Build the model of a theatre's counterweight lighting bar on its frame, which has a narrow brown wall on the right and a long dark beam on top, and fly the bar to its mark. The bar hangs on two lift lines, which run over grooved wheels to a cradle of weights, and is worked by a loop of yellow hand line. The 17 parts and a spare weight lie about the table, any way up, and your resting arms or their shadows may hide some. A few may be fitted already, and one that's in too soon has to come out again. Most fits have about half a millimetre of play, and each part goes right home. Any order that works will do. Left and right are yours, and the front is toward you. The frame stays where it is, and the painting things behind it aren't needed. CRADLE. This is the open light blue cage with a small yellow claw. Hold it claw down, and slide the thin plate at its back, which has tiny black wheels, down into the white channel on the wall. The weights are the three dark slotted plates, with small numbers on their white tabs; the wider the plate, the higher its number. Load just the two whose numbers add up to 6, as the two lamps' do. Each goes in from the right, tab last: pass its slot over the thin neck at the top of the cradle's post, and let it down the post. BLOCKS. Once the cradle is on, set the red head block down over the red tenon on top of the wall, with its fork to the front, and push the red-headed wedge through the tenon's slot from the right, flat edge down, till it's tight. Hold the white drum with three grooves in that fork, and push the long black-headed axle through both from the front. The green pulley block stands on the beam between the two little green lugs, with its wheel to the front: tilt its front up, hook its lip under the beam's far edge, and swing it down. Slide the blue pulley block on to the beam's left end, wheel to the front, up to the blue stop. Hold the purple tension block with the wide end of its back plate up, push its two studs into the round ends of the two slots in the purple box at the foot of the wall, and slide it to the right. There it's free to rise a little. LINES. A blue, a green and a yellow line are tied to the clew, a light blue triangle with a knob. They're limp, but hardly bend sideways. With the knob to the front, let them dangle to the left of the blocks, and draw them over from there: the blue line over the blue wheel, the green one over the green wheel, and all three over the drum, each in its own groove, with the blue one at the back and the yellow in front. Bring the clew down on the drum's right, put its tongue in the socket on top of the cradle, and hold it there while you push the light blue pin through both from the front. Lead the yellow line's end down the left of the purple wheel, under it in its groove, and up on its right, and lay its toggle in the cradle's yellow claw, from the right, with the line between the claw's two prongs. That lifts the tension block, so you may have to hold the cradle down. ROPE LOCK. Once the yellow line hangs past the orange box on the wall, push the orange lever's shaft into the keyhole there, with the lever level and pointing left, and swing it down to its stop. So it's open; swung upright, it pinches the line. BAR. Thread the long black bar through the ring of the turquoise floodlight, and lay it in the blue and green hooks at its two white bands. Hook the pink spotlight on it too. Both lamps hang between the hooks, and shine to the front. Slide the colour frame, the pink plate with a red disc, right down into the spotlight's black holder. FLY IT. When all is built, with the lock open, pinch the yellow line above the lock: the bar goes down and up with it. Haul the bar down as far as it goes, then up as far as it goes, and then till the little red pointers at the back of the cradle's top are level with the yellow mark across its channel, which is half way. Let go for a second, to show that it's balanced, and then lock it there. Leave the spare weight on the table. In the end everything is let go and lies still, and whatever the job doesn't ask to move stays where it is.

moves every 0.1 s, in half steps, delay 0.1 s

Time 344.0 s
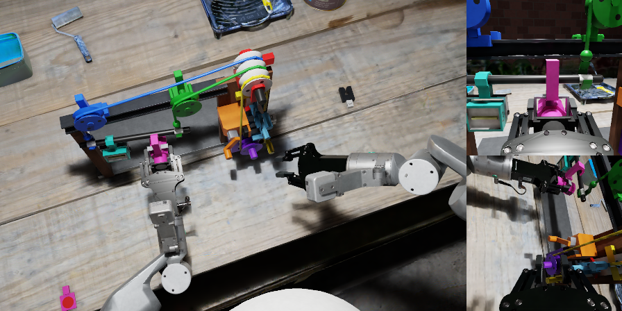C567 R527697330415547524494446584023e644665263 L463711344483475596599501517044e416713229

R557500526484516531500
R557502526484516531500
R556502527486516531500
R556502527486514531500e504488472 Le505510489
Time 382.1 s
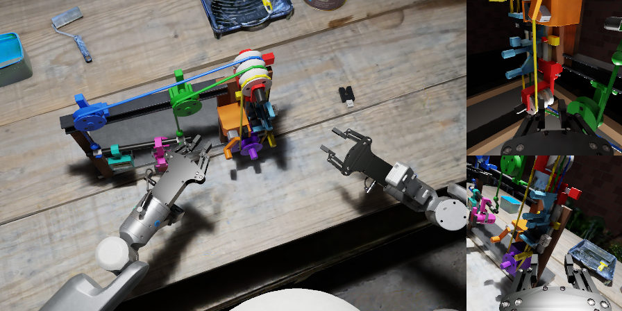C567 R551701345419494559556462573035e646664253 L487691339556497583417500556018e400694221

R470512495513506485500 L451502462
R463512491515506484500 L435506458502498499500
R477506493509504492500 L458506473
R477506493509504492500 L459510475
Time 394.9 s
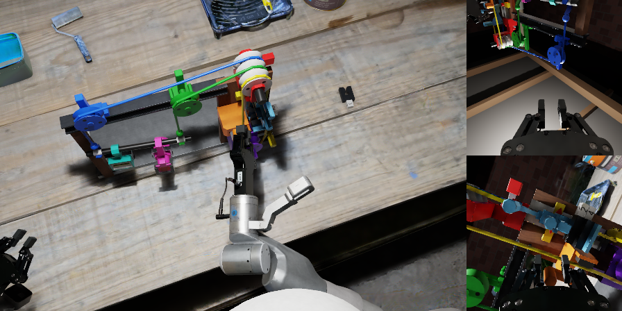C567 R508704353501494600538592505026e575736255 L410692295556482581417499556018e398659181

hold
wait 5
R500502485
R501502469
R499504456
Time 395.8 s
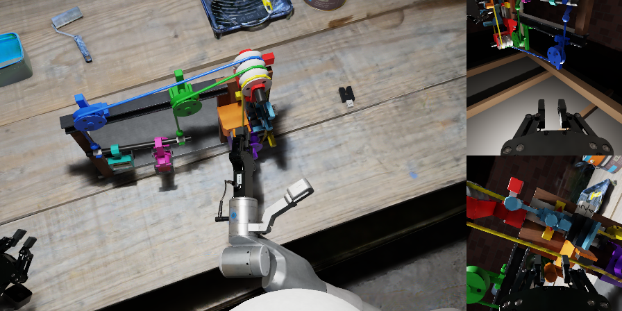C567 R508704350501494600539592505026e575736253 L410692295556482581417499556018e398659181

R499504454
R499506460
R500504479e508500500 Le500500500
R501502490
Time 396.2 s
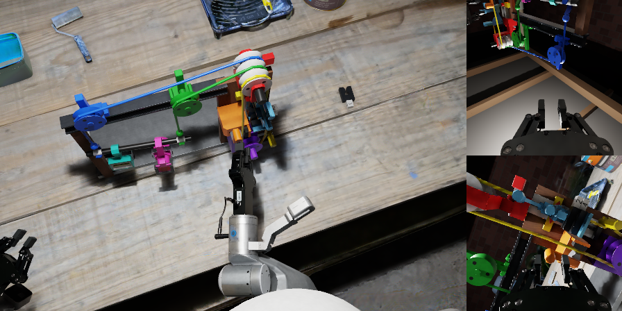C567 R507706342501495600538592504026e576736249 L410692295556482581417499556018e398659181

R501494498e507498517 Le500500500
Re510498524 Le500500500
R501496490
R501496490e509498513 Le500500500
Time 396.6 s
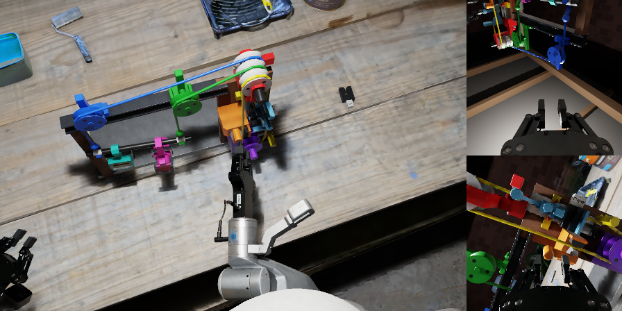C567 R507705341501494600538592505026e578736252 L410692295556482581417499556018e398659181

R501500496e510496524 Le500500500
R502496494
R502494494e506498514 Le500500500
Re510496524 Le500500500
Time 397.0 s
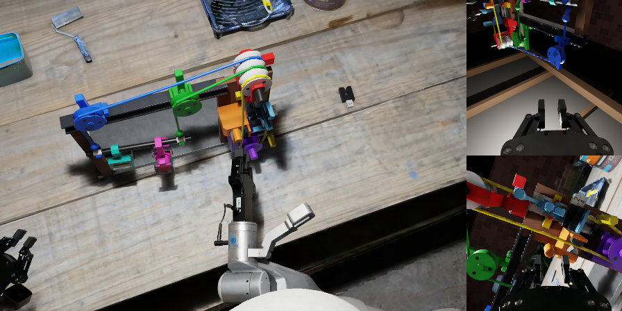C567 R507706339501495600538592504026e579736254 L410692295556482581417499556018e398659181

R502496494
R502494494e506496516 Le500500500
R502500492
R501496496e506496516 Le500500500
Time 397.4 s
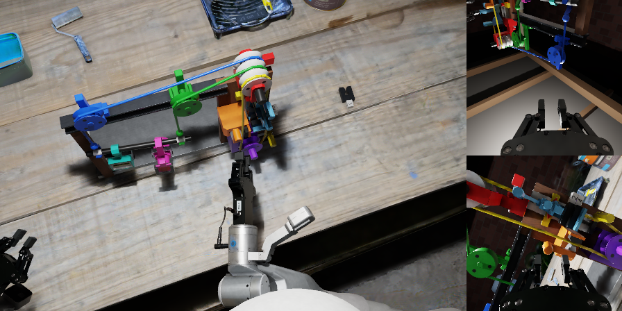C567 R507705338501494600538592505026e580735257 L410692295556482581417499556018e398659181

R500498494
R501494496e504496516 Le500500500
Re506494523 Le500500500
R501496496
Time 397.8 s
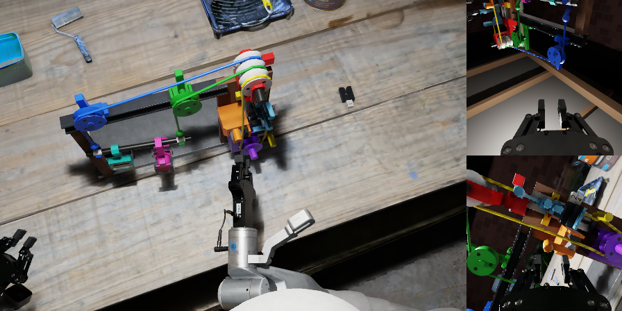C567 R507706337501495600538592505026e581735259 L410692295556482581417499556018e398659181

R501496496
hold
hold
hold
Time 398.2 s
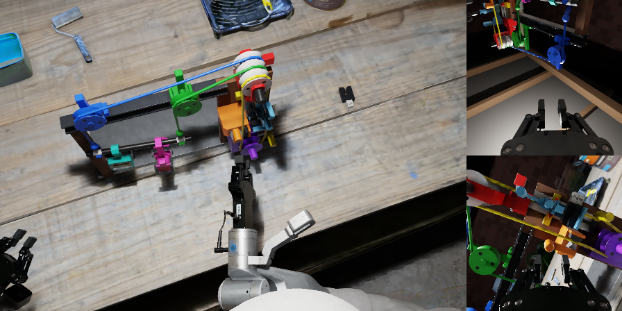C567 R507705337501494600538592505026e581734260 L410692295556482581417499556018e398659181

hold
hold
hold
hold
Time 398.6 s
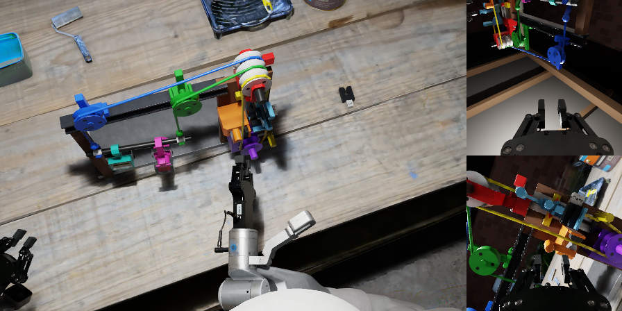C567 R507705337501494600538592505026e581734260 L410692295556482581417499556018e398659181

hold
hold
hold
hold
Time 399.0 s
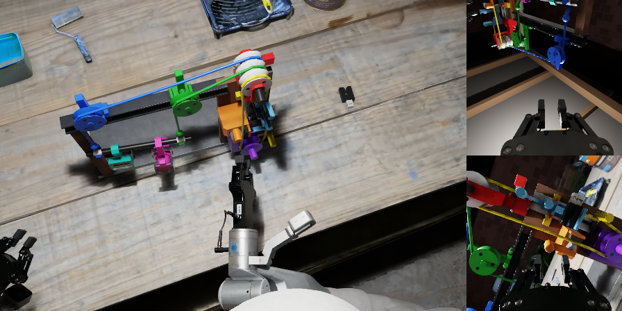C567 R507705337501494600538592505026e581734260 L410692295556482581417499556018e398659181

hold
hold
hold
hold
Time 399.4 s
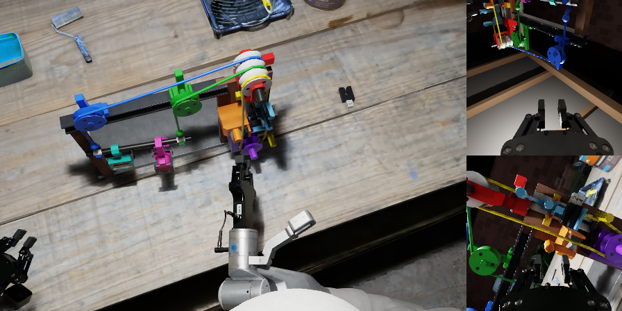C567 R507705337501494600538592505026e581734260 L410692295556482581417499556018e398659181

done
